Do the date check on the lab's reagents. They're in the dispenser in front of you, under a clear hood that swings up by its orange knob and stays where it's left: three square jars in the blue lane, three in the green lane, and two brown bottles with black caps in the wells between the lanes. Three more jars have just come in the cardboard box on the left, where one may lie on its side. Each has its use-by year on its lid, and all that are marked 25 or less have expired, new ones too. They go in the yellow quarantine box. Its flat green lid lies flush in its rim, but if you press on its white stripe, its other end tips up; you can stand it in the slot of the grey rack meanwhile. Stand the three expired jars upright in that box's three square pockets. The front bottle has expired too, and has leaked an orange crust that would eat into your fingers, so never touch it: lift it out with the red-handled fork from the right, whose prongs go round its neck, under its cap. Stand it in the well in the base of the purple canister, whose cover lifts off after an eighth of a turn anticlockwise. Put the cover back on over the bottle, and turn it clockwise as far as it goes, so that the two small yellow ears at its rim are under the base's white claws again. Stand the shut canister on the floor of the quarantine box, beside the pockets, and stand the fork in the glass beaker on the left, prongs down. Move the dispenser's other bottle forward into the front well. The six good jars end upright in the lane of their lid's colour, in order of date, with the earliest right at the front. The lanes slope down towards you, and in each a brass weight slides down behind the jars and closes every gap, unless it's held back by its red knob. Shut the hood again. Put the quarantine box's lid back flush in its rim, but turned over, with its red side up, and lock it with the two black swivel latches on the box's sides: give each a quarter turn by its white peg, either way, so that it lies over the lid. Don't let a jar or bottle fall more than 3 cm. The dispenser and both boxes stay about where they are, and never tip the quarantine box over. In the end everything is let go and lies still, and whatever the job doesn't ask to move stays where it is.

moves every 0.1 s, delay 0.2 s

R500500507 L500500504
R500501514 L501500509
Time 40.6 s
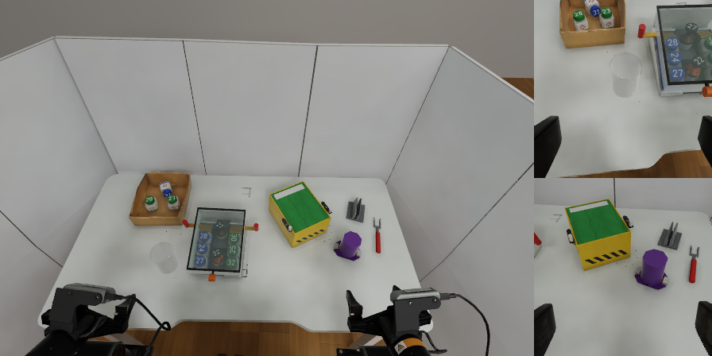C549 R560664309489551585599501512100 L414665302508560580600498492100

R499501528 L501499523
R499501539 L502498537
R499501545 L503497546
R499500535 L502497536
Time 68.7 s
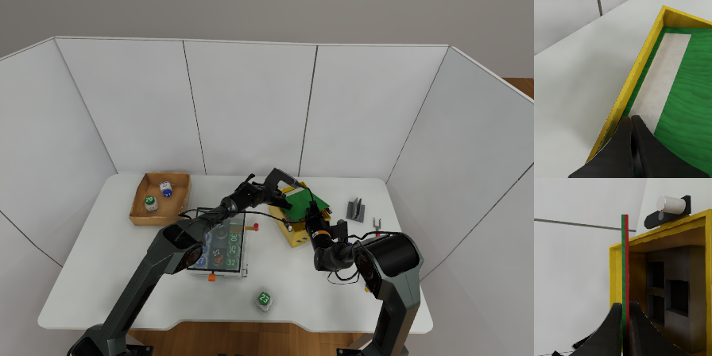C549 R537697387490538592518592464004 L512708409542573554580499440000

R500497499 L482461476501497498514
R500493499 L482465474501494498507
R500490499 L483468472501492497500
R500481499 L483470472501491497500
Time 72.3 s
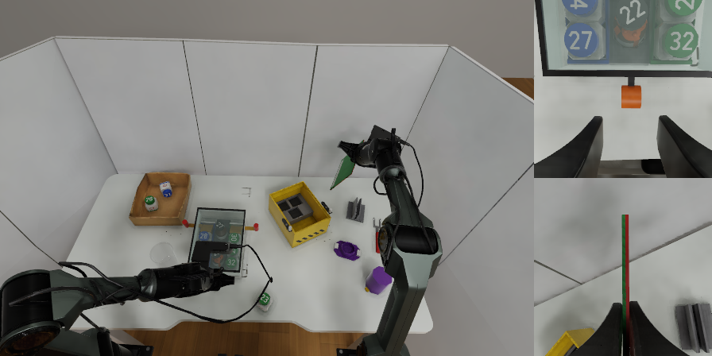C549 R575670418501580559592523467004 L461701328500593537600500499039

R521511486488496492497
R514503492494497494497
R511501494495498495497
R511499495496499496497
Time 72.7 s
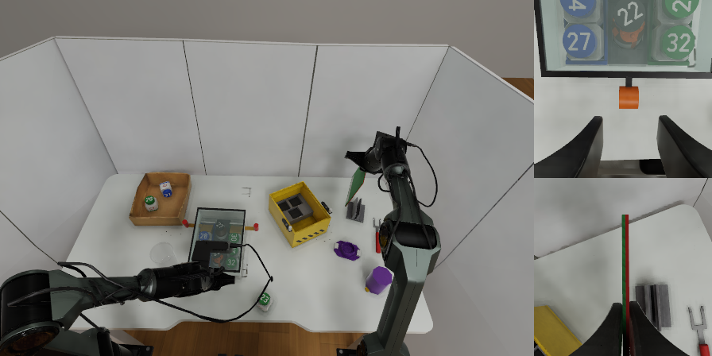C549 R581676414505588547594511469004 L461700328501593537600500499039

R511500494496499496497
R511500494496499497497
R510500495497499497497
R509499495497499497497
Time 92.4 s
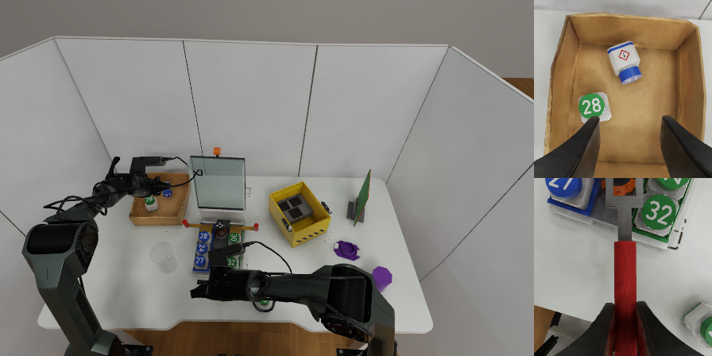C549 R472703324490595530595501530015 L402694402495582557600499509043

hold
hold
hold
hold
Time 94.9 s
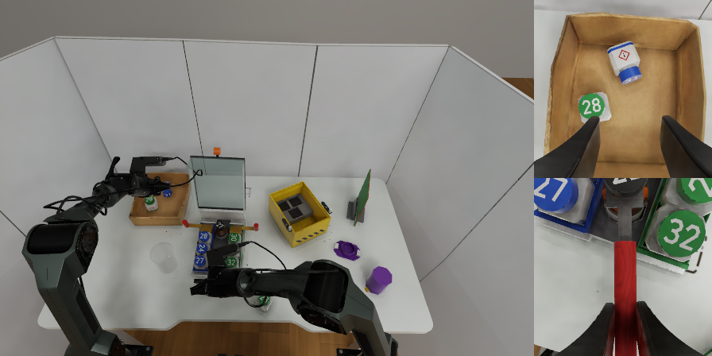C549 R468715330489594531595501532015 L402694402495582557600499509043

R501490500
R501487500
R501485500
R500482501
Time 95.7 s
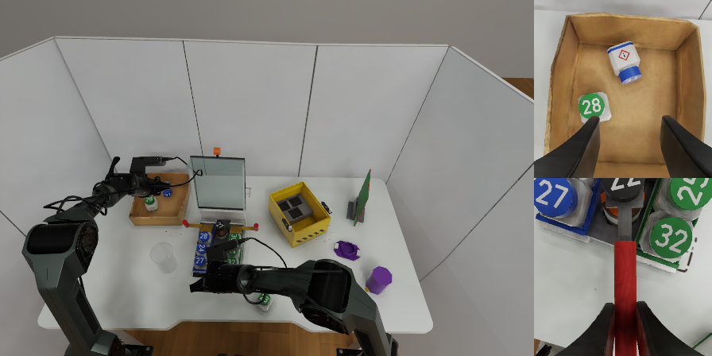C549 R469710330491595530595499531015 L402694402495582557600499509043

R499466498
R499480498
R499490498
R498492499
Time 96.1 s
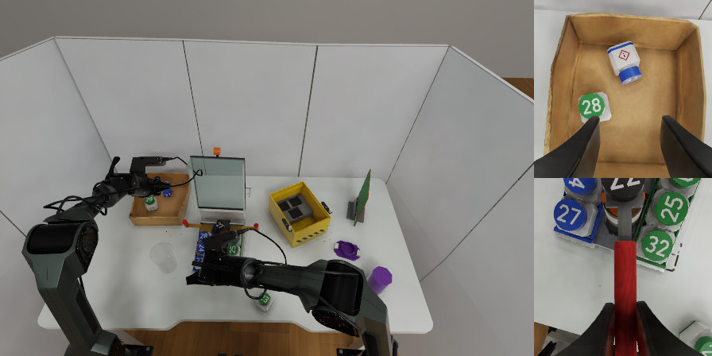C549 R469699330492595530595499530015 L402694402495582557600499509043

R497492499
R497492499500499503490
R497493499
R498495500
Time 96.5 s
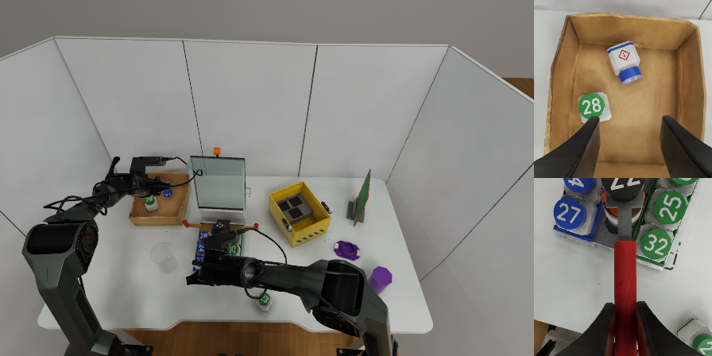C549 R469699330492595530595499531015 L402694402495582557600499509043

R499498500
hold
hold
hold
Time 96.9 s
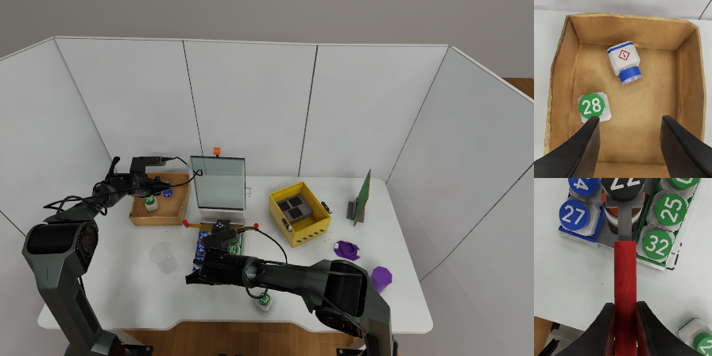C549 R469697330490595530595500531015 L402694402495582557600499509043

R512486502501502500490
R525473503502504500490
R537463503503506500490
R544462503503506498490
R548468504503507497490
R550474504503507497490
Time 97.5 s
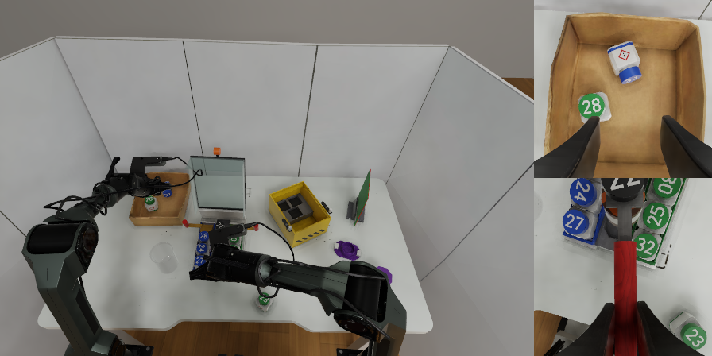C549 R475685330487594532596503529015 L402694402495582557600499509043

R551483504503507497490
R551489504503507497490
R538496503503505497490
R538501503503505497490
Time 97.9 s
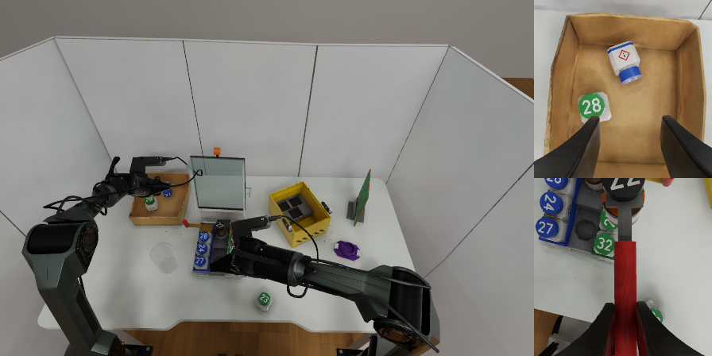C549 R488677330489593535597502524015 L402694402495582557600499509043

R542505502503505498490
R539506502502505498490
R539507503502505499490
R540507503503505499490
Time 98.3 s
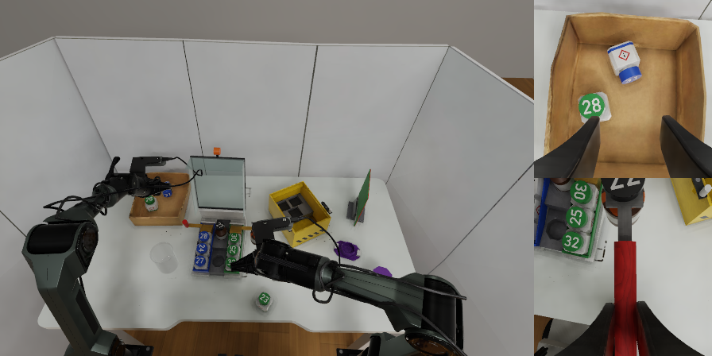C549 R500676330492592538598501520015 L402694402495582557600499509043

R538507503503504499490
R540508503503504498490
R541509503503504499490
R537509503503504498490
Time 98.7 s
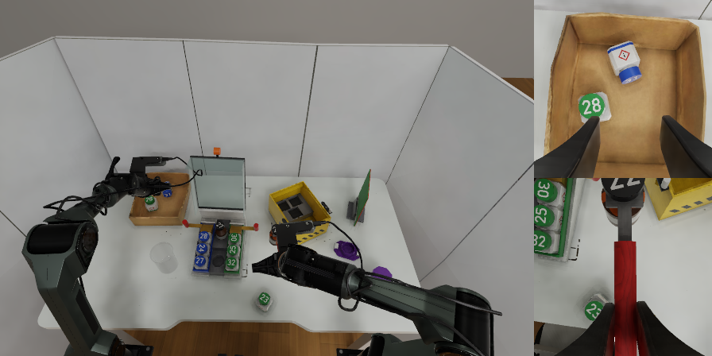C549 R513678330493591540599501515015 L402694402495582557600499509043

R538510504503504498490
R540512506503504498490
R536512506503503498490
R536515507503503498490
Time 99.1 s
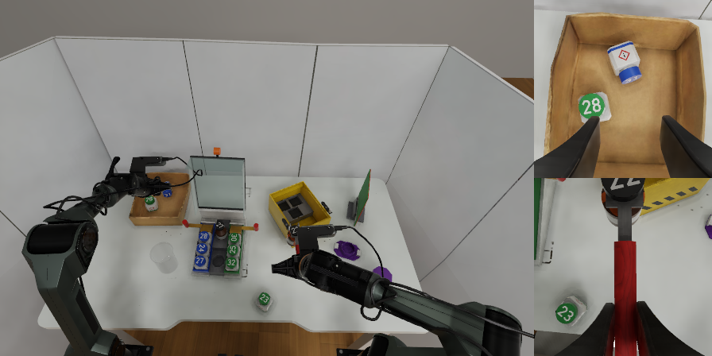C549 R526680331495590543600501509015 L402694402495582557600499509043

R537517508503503499490
R533516508503502499490
R532518508503502498490
R533521509502503499490
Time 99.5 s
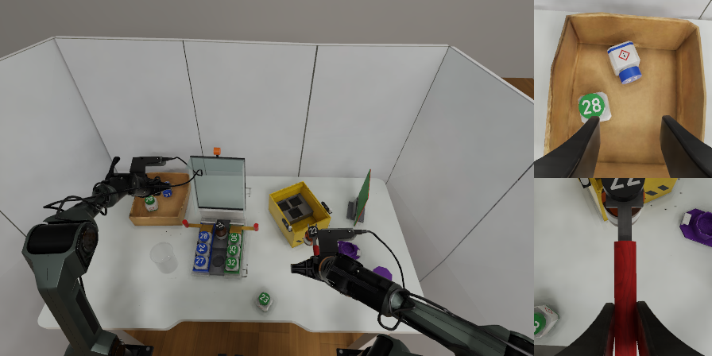C549 R537684333497589545600501505015 L402694402495582557600499509043

R530520509502503499490
R530522510502503499490
R531523511502503500490
R528522510502502500490
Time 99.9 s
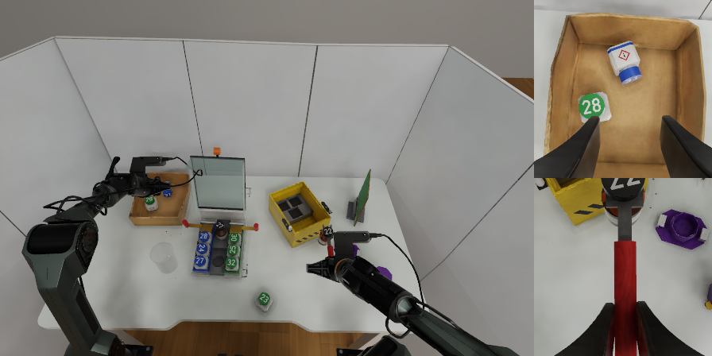C549 R547690336499588548600500502015 L402694402495582557600499509043

R529523510502502500490
R530526511502503500490
R528525509
R524523508500502500490
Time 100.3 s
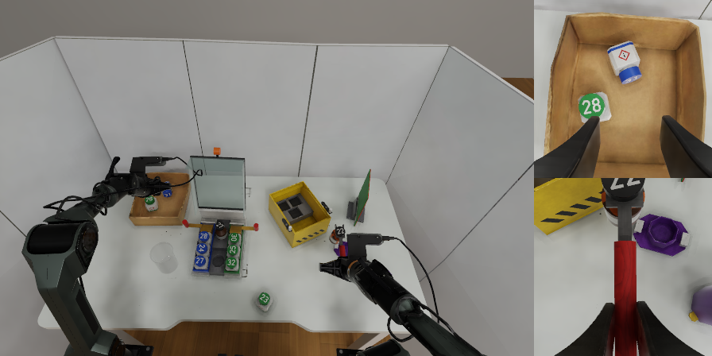C549 R557696339501586551600500498015 L402694402495582557600499509043

R522521508500502500490
R522520507501503500490
R521519506
R516516504
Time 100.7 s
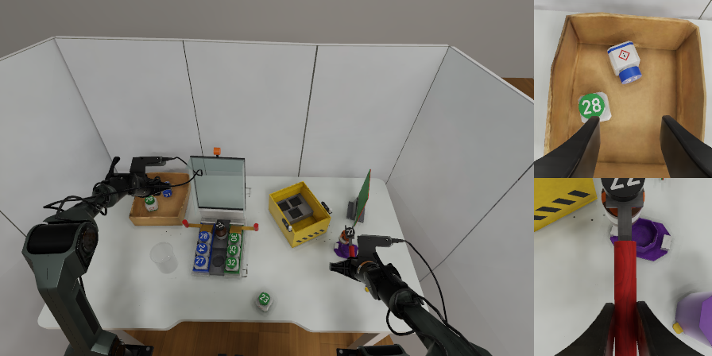C549 R565702342502585552600500495015 L402694402495582557600499509043

R509511502
R504508500
R503512499
R502515498
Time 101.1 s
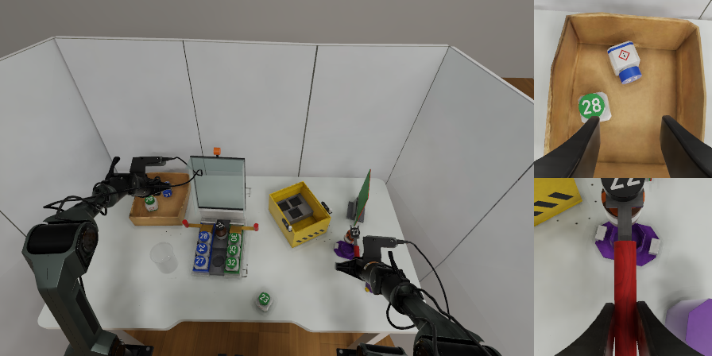C549 R569705344502584554600501494015 L402694402495582557600499509043

R503517498
R502516498
R502515498
R502515498
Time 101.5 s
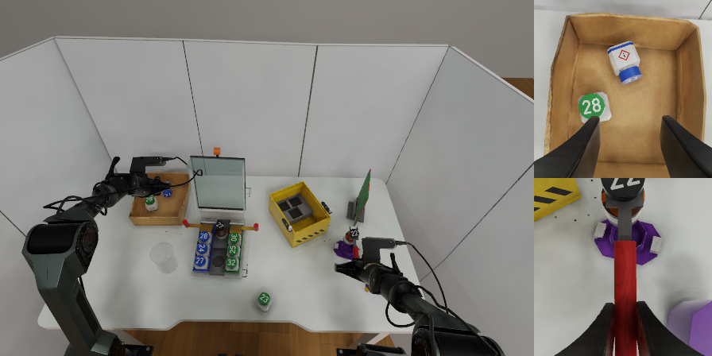C549 R569708344502585553600500495015 L402694402495582557600499509043

R502515498
R502513498
R501510497
R500508497
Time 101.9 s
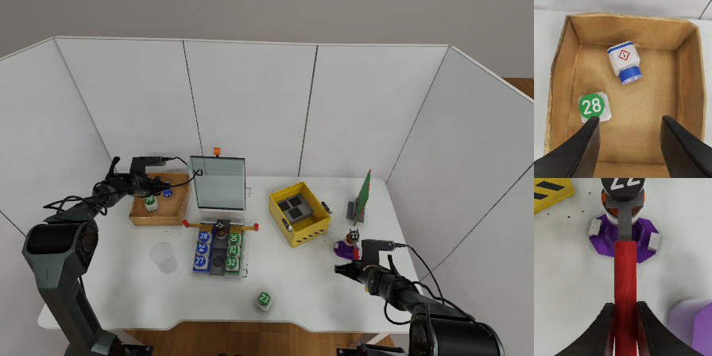C549 R570711344504585553600500494015 L402694402495582557600499509043

R500507497
R500506497
R501506497
R501506497
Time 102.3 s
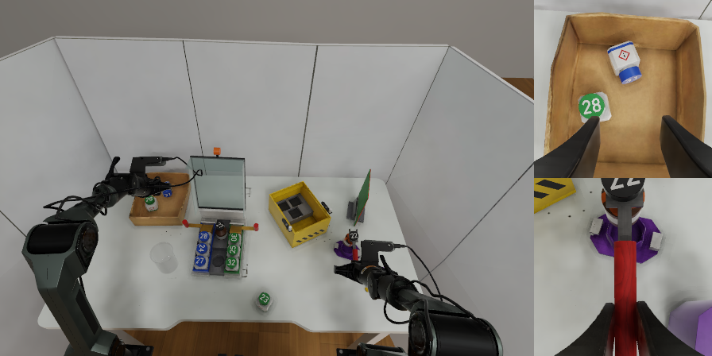C549 R570711344503584554600500494015 L402694402495582557600499509043

R501505497
R501503498
hold
hold
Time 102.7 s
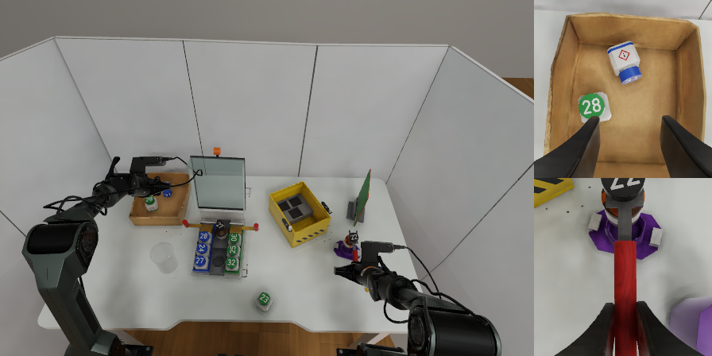C549 R570712344503585553600500494015 L402694402495582557600499509043

hold
hold
hold
hold
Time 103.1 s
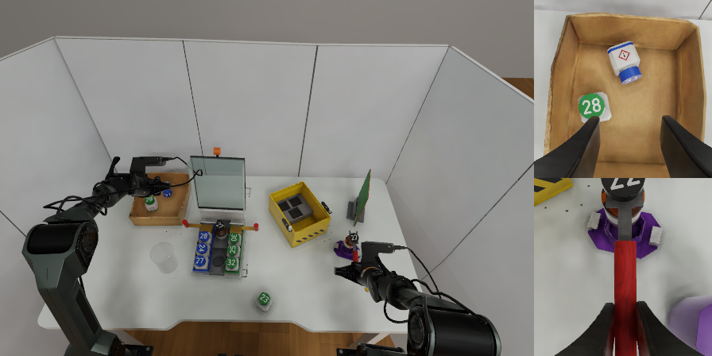C549 R570713344503585552600501494015 L402694402495582557600499509043

hold
hold
hold
R501500501
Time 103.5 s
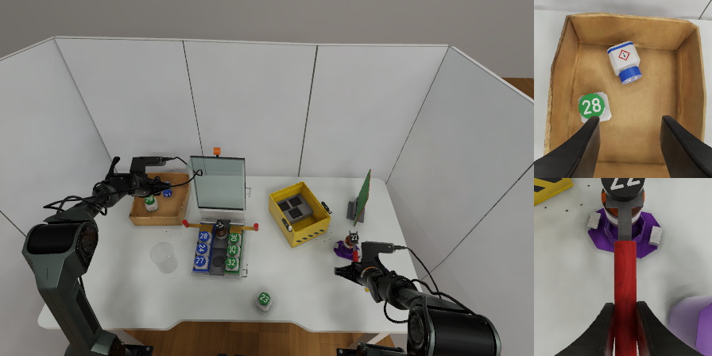C549 R570713344503585552600501494015 L402694402495582557600499509043

R501501501
hold
hold
R500502501
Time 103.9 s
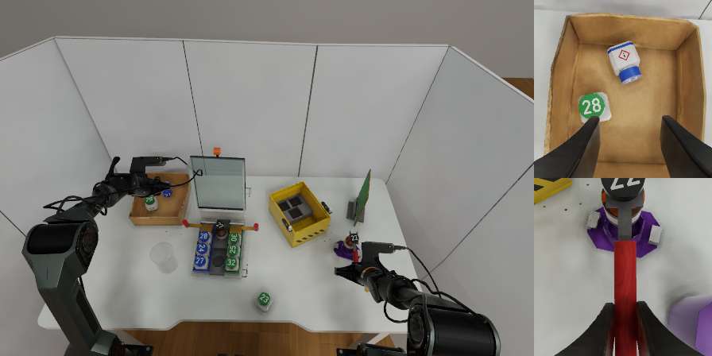C549 R570713344503585552600501494015 L402694402495582557600499509043

R500504500
R500507497
R500509493
R500509491
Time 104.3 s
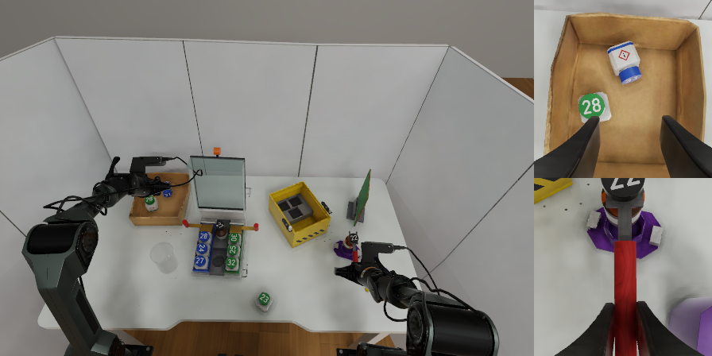C549 R570714344502585552600501494015 L402694402495582557600499509043

R500508491
R500506493
R500503498498501500490
R500500502495501500490
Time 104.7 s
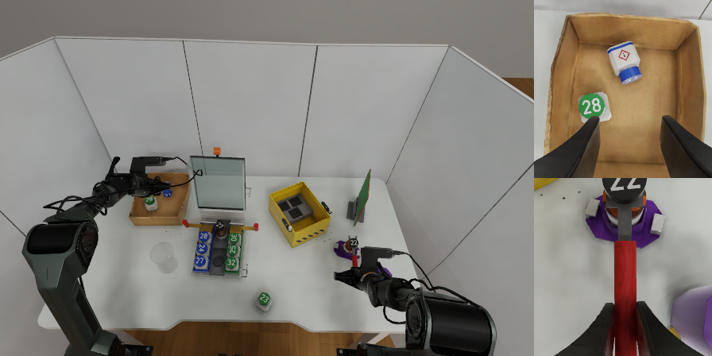C549 R570716341502585553600501494015 L402694402495582557600499509043

R500498504493501501490
R499497505491500501490
R499498503493500501490
R499500500496499501490
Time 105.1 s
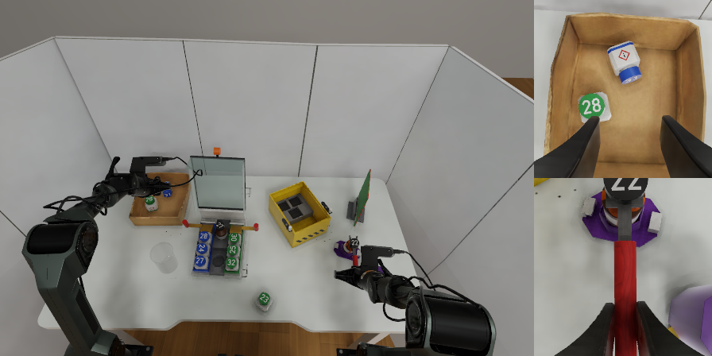C549 R571716342503587548600501492015 L402694402495582557600499509043

hold
hold
hold
R499499502495499500490
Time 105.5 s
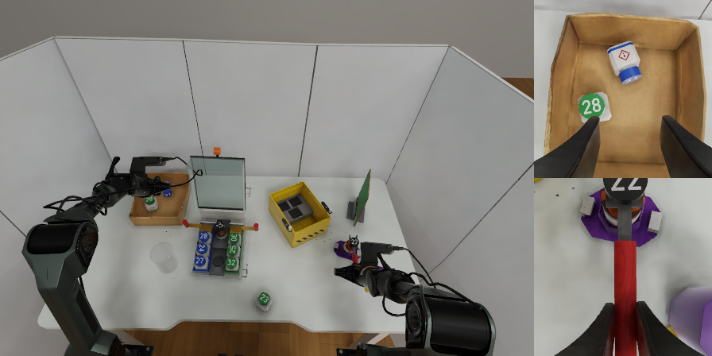C549 R571716343503589546600500492015 L402694402495582557600499509043

R499498504491499501490
R500497506488500501490
R499496506487500502490
R499501503491500502490
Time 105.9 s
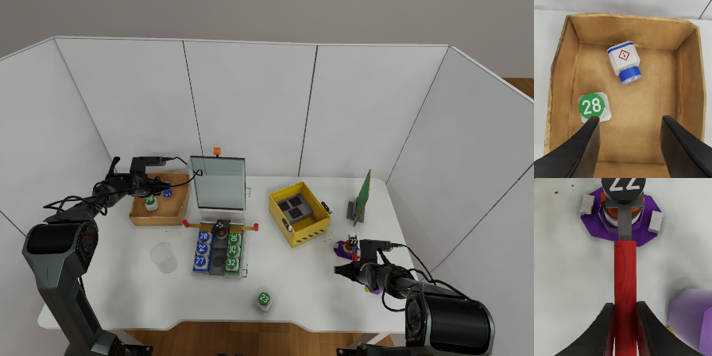C549 R571716344503592540600500493015 L402694402495582557600499509043

R498505501495500501490
R498506500
R499503500
hold
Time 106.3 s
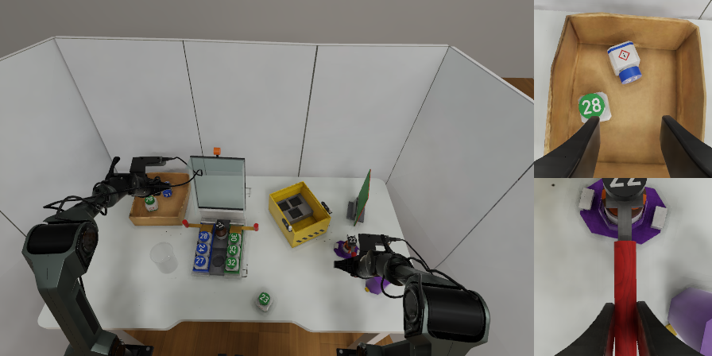C549 R571716345502595532600500493015 L402694402495582557600499509043

hold
R499500492
R498500483
R498500474
R498500471
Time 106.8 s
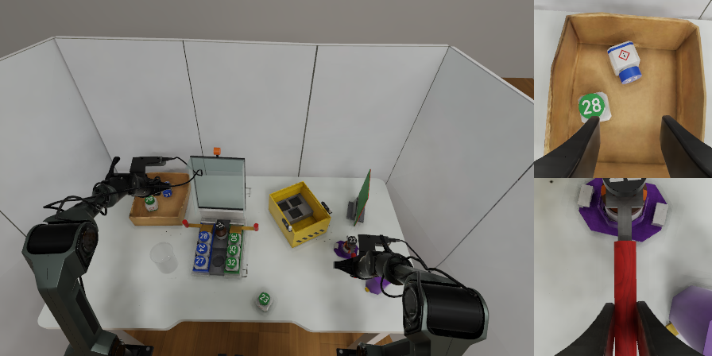C549 R570717344502595532600500493015 L402694402495582557600499509043

R498499471
R498499471
R484497481498503503490
R469495490496506506490
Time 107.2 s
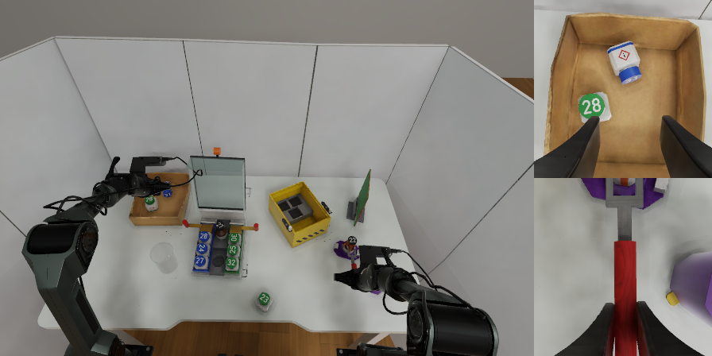C549 R569717334502595532600500494015 L402694402495582557600499509043

R459494495494508509490
R469494497495507507490
R469493499495506507490
R464493499494507507490
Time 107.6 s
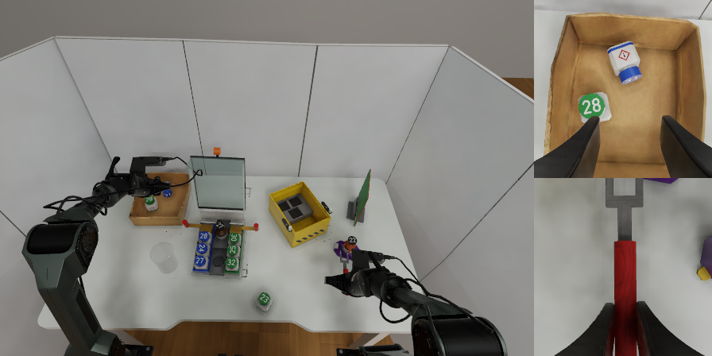C549 R560716331498596528599506488015 L402694402495582557600499509043

R458493498492508509490
R468496497493508507490
R468496496492508507490
R464494495491508508490
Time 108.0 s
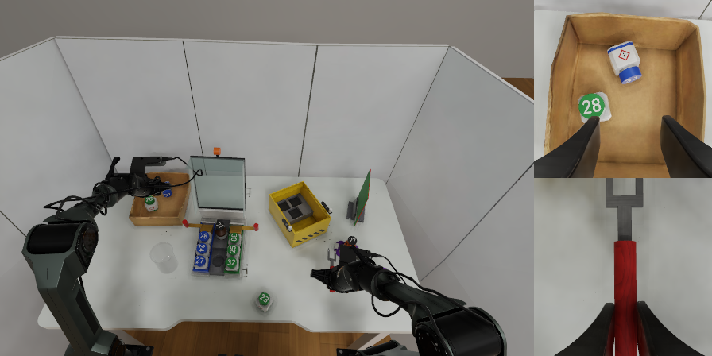C549 R549713332492597524598513482015 L402694402495582557600499509043

R458492496491508509490
R469494496493507507490
R469493496492507507490
R466490495491507507490
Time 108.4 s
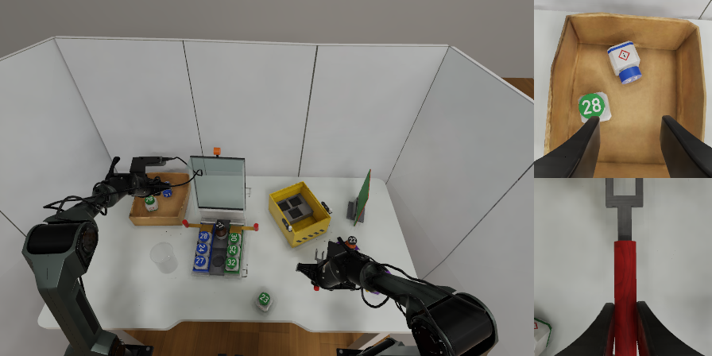C549 R537711332485597518595519474015 L402694402495582557600499509043

R459487496491507509490
R470490495493506507490
R471488495492506507490
R468486495491506507490
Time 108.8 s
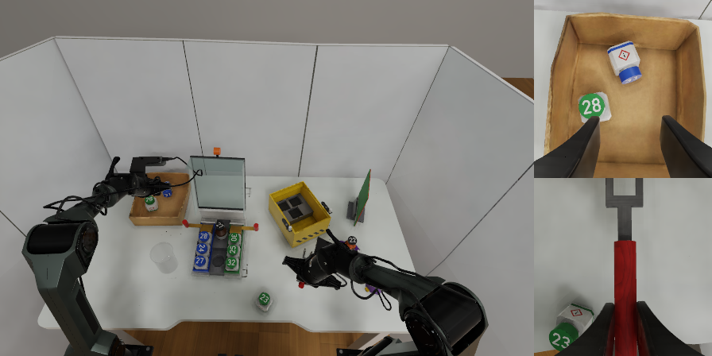C549 R526708332479597513591525466015 L402694402495582557600499509043

R461482496491507508490
R470486495492506507490
R463480495491508509490
R453474495489509511490
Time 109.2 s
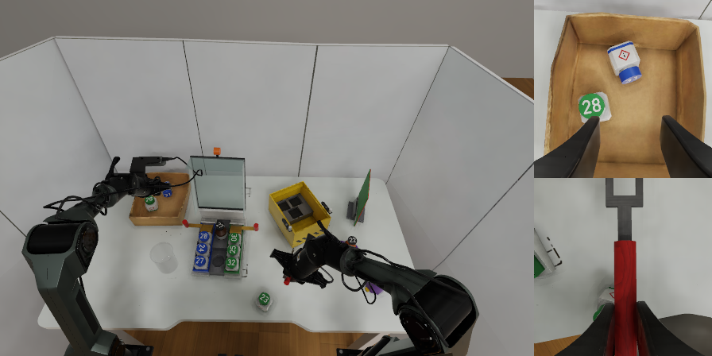C549 R516703332472596508586529458015 L402694402495582557600499509043

R442466495487511513490
R438464495486512515490
R438463494485512515490
R438463494485511515490
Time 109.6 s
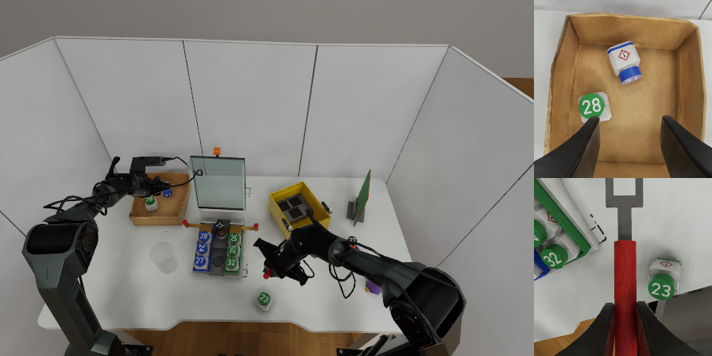C549 R497693333459591502576535445015 L402694402495582557600499509043

R438463494485511515490
R438463494485511515490
R445469495486510513490
R451474497488508511490
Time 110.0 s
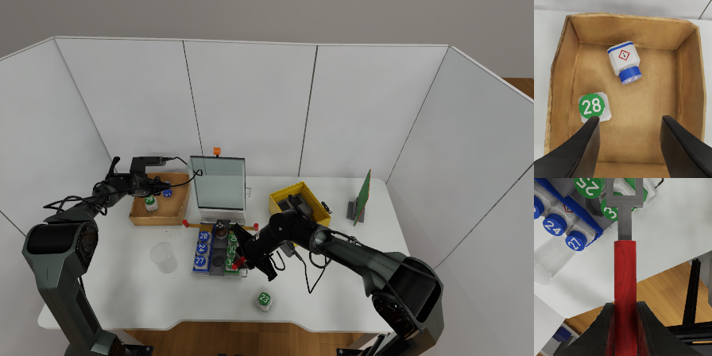C549 R479683333446584497563538432015 L402694402495582557600499509043

R456479498489507510490
R471486497492505507490
R471489498492505507490
R466489501492506508490
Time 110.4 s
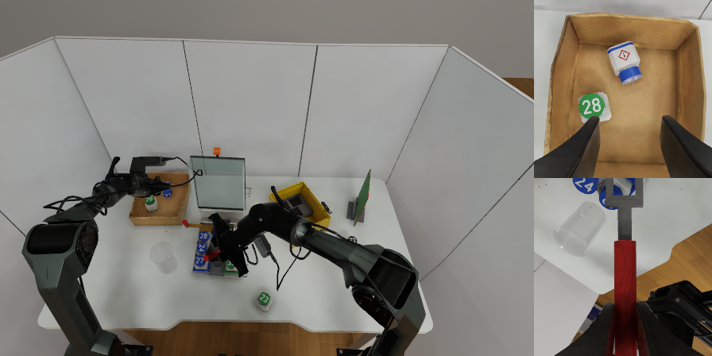C549 R463676334436577495551537422015 L402694402495582557600499509043

R458488504492507510490
R455490506492507511490
R454492508491507511490
R454494509491507511490
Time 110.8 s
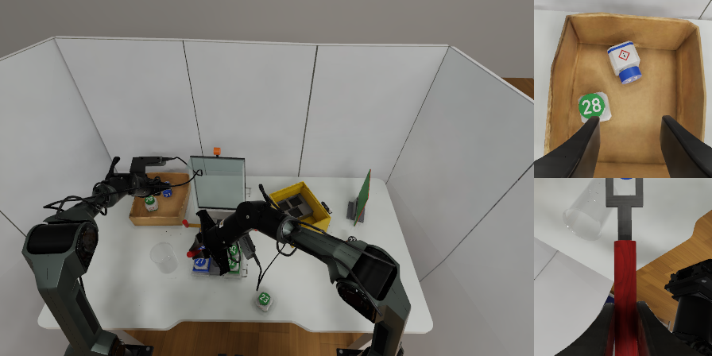C549 R451674335429570494541534415015 L402694402495582557600499509043

R468495505493506508490
R468495505494506508490
R465496507493506509490
R460496509493506510490
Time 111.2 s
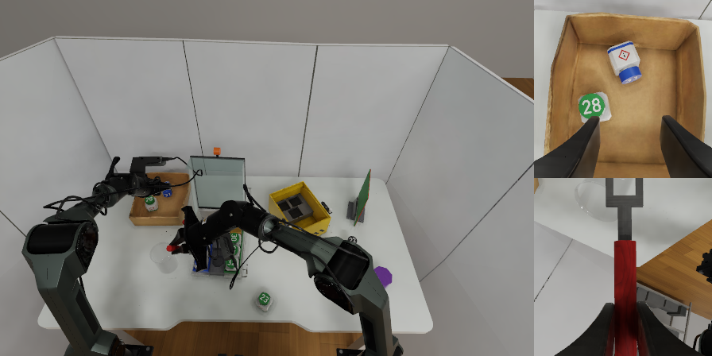C549 R439674338423564494532531411015 L402694402495582557600499509043

R468496507494505509490
R473495505494505508490
R476494504495504507490
R477493504495504506490
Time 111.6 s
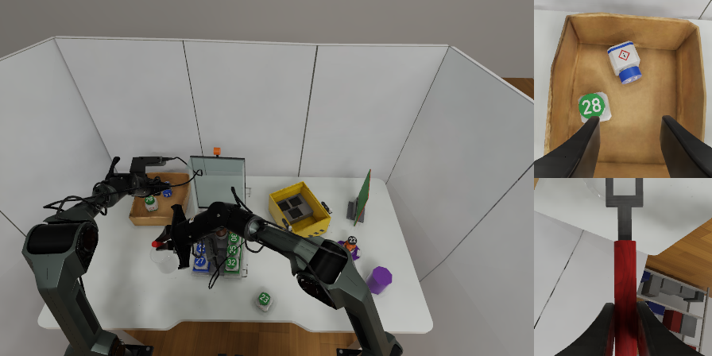C549 R429676341419558495525528407015 L402694402495582557600499509043

R480494503496503506490
R484494502496502505490
R487494501497502505490
R489493500497502504490
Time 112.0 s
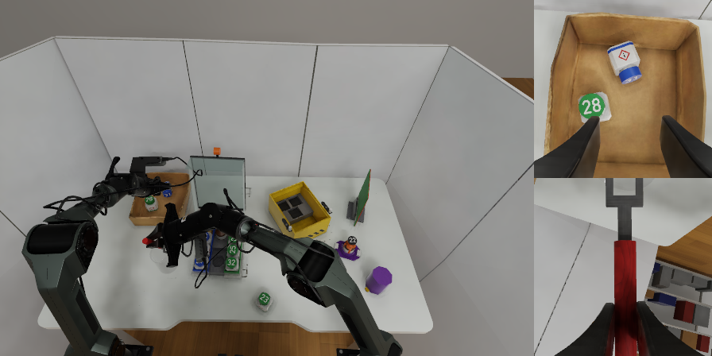C549 R422676343415553497519525405015 L402694402495582557600499509043

R489493500497502504490
R489493500497501504490
R489493500498501504490
R492493499498501503490
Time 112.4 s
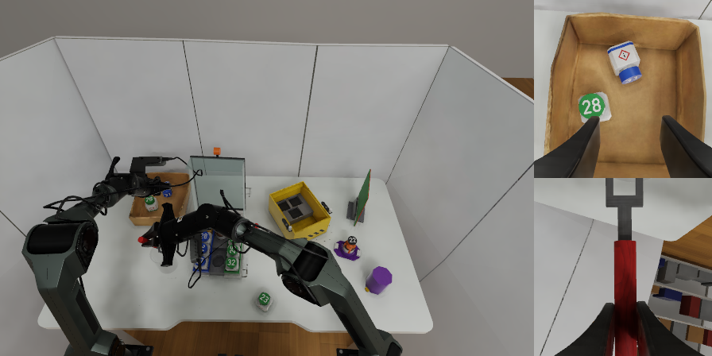C549 R419677344414551498517524404015 L402694402495582557600499509043

R495492498
R497492498
R498492498
R499493498
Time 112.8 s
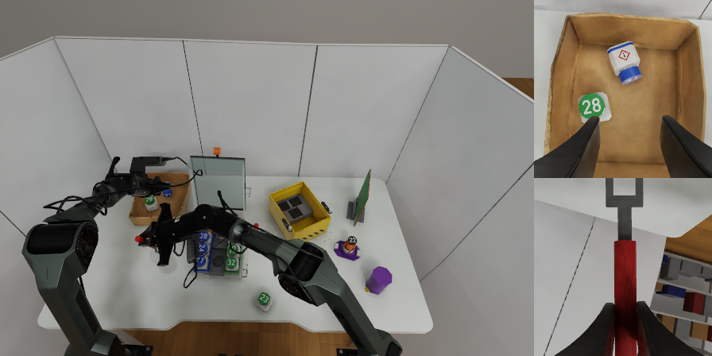C549 R417677344413550498515522404015 L402694402495582557600499509043

R499494498
R499494498
R499495498
R499496498
R500497498
R500497499
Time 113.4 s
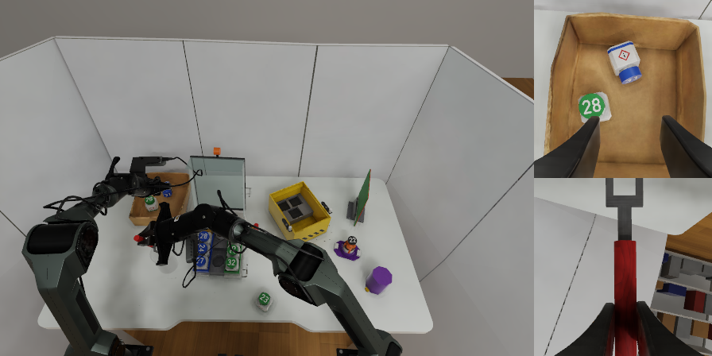C549 R416676344413549498515522404015 L402694402495582557600499509043

R500498499
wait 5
R501508500
R501517501
R501525502
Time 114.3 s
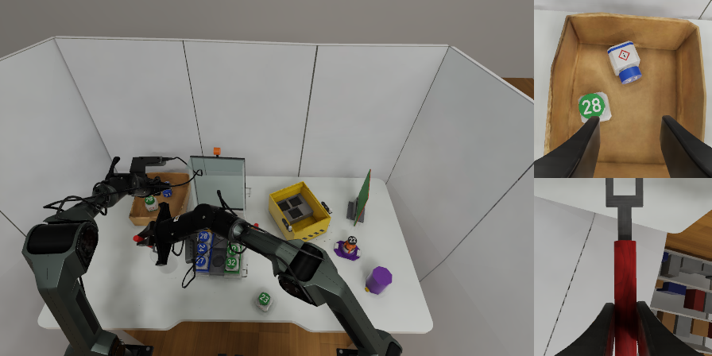C549 R416676344413549498515522404015 L402694402495582557600499509043

R501531505
R502540509
R502547511
R503545511
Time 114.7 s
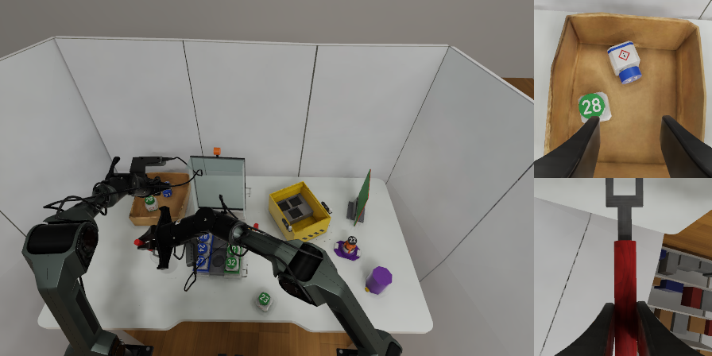C549 R416681342412547496516523404015 L402694402495582557600499509043

R504541512500502498490
R505535511501502498490
R504531510
R504529509
